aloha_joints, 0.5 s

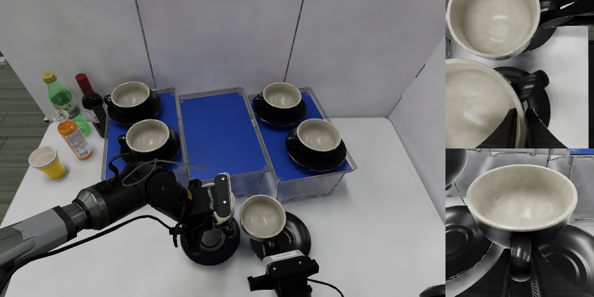R joints 85 103 -17 75 -62 -11, 212 -95 100, 89 23 -40, 24 -97 -2, 15. L joints -40 90 -62 -19 48 58, 238 33 163, 7 -41 -91, -100 -5 -5, 7. Camera 1 8 732, 61 0 -79, 0 -100 0
[-0.701, 1.579, -1.091, -0.339, 0.830, 1.019, 0.07, 1.486, 1.795, -0.300, 1.304, -1.088, -0.191, 0.15]

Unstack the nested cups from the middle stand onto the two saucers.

[-0.693, 1.636, -0.946, -0.383, 0.695, 1.299, 0.00, 1.568, 1.883, -0.239, 1.432, -1.098, -0.061, 0.00]
